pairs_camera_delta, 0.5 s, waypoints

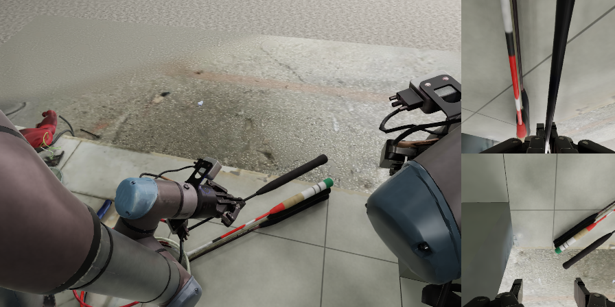R 275 25 503, 13 20 97, -97 -19 17, 60. L 20 124 849, 66 14 74, -48 -67 56, 8. Camera 835, 0 -65 -76

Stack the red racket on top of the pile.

R: position x=+0 y=+0 z=+0 rotation rx=+0.0 ry=+0.0 rz=+0.0 grip=+1 | L: position x=+4 y=+12 z=-18 rotation rx=+0.5 ry=+2.5 rz=+0.0 grip=-8
